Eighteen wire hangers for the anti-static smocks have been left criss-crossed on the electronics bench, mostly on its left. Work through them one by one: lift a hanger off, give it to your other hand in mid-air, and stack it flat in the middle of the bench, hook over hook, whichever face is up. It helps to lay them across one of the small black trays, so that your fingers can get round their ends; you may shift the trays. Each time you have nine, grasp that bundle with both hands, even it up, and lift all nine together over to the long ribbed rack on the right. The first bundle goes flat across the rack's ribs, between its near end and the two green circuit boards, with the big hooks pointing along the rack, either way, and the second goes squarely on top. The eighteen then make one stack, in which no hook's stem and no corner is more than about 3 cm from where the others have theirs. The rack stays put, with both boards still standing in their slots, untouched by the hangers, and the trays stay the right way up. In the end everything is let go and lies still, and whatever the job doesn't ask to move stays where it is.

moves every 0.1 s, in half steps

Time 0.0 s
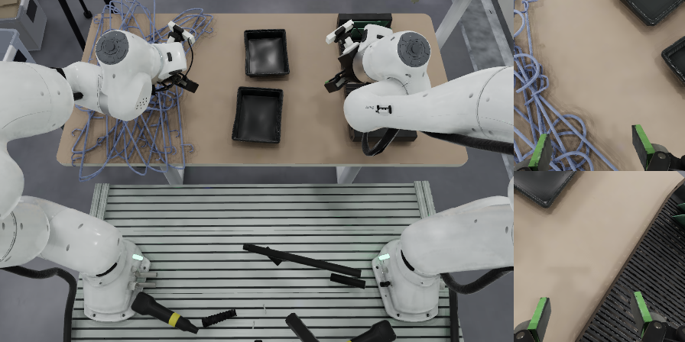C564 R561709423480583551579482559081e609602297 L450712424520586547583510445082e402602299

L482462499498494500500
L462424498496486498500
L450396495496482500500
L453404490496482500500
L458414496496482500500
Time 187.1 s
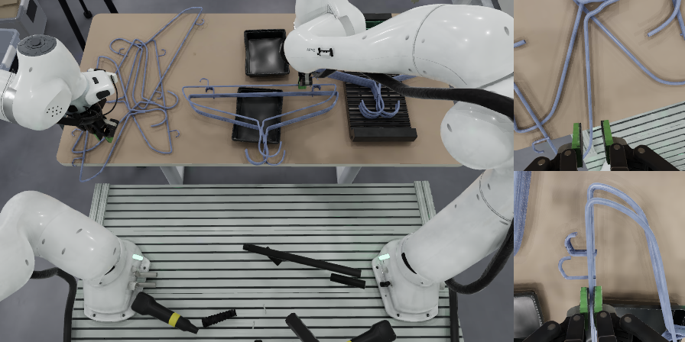C564 R536718421500600501501501400004e594607325 L398721379500600500597500476021e371615269

L498502492e486512491
L498500496e488508495
hold
hold
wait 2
R510512497 L502522500
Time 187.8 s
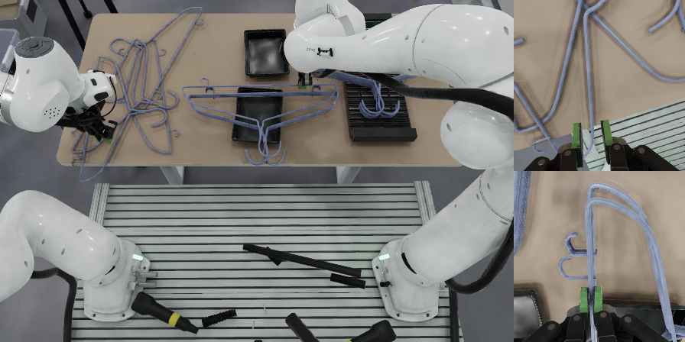C564 R536718421501600501501501400004e594607325 L397721379500600500597500475021e370615269

R520524495 L502544500
R518528497 L502558500
R510522499 L500554502
R502516500 L500540504
R502516500 L500532502
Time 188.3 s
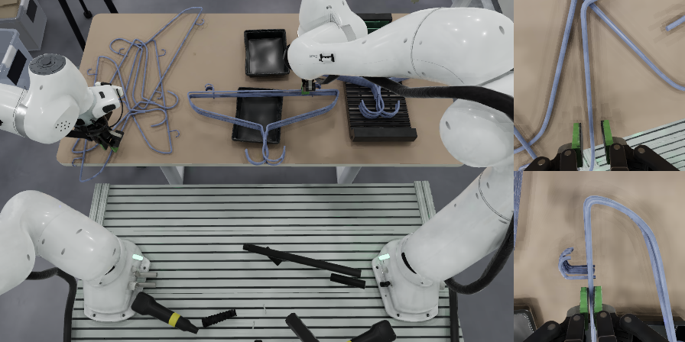C564 R539724420501600500501500400004e594608325 L398733378500600500597500475021e373612275

R502508500 L500522502
L500518502
R502500500502498500516 L500510502
R502500500502498500516 L500506502
R502500500500500500515 L498502500500500500479
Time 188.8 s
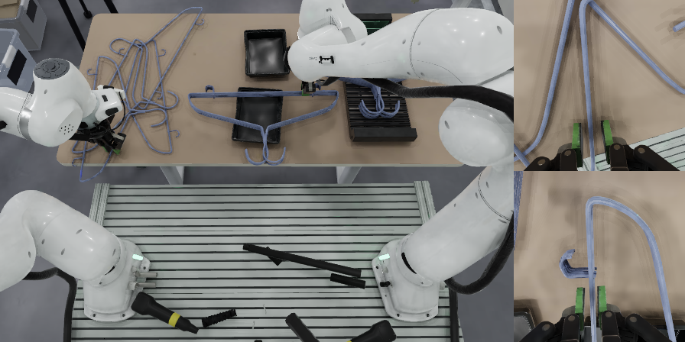C564 R539724420501600501502501400016e594608325 L398736378500600500597500475019e373610278

R500500498500500500507 L498502502500500500480
R500480498 L500502502500500500482
R498460500 L500500502500500500492e488504501
R486444505 Le486506499
R470446510
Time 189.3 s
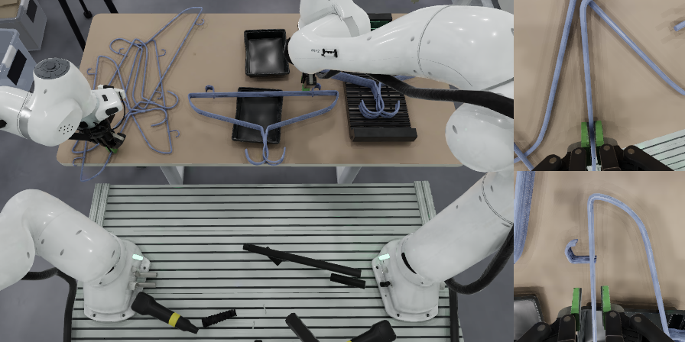C564 R537716421501600502502502400019e595607324 L398736379500600500597500475004e372611278

R455464512 L500480498
R451478515 L500460498
R455490516 L496436498500504500496
R457492514 L492428496500508500496
R469492512 L494440496500508500496
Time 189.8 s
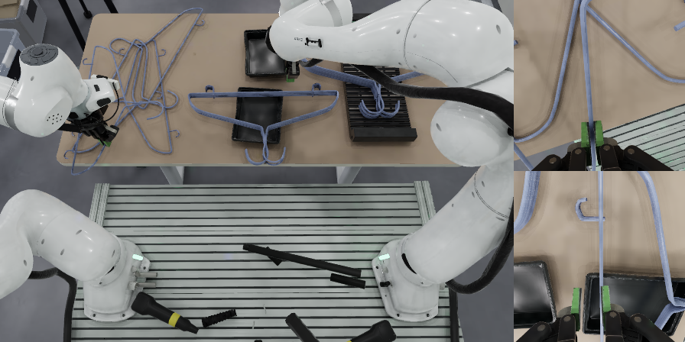C564 R526711424500600501502501400019e591609328 L397724379500600500596500471004e368616270

R463490512 L504456498500520500496
R457488516498502500500 L512468499500532500496
R447488517 L520476505500536500496
R449488517 L520484507498536500496
R449488517 L521496511498536500496
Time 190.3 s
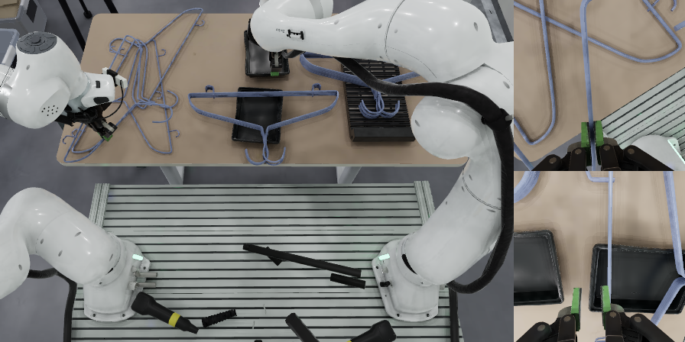C564 R514707427500600501501501400019e585613333 L401718379500600500583500445004e364619269

R449486517 L521496515500536500496
R449488519 L521496519500536500496
R449488519 L523496521500536500496
R449486517 L523496525498536500496
R449486517 L525494529500536500496
